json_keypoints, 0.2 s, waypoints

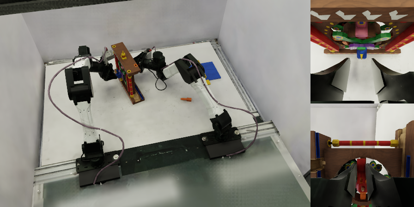R 525 70 120, 53 85 0, 0 0 -100, 17. L 448 159 135, 21 -86 -46, -97 -24 0, 46. Camera -595 162 1148, 61 -14 -78, -22 -98 0
{"right": {"points": [461.4, -31.6, 120.3, 524.5, 70.4, 139.0, 524.6, 70.4, 101.7]}, "left": {"points": [422.8, 262.1, 189.9, 416.2, 150.7, 134.8, 480.2, 166.3, 135.0]}}

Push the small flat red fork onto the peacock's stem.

{"right": {"points": [461.6, -31.7, 117.2, 524.5, 70.5, 126.6, 524.6, 70.3, 106.6]}}
